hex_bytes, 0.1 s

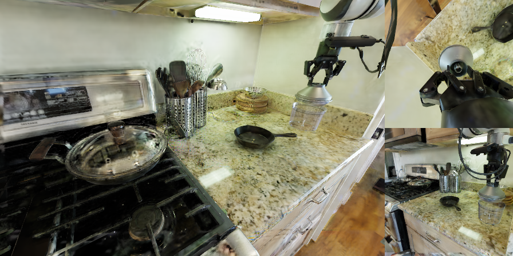R 538 146 687, 1 100 0, -99 1 14, 56. Camera 355, 0 46 89, 100 1 0

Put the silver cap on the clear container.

80180683C800800800D2C
